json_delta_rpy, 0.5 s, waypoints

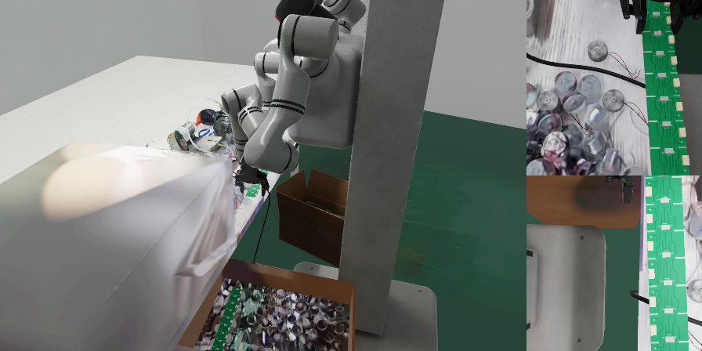R 167 -39 63, 0 0 -100, 100 5 0, 30. L 159 121 60, 1 -31 -95, -100 -5 0, 59. Camera -219 1145 721, 28 -83 -49, -95 -32 0

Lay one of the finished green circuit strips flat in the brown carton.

{"right": {"rotation": {"roll": 0.0, "pitch": 0.0, "yaw": -0.1}, "grip": 0.00}, "left": {"position": {"x": -0.1, "y": 0.0, "z": 0.0}, "rotation": {"roll": 0.0, "pitch": 0.0, "yaw": 0.1}, "grip": 0.00}}
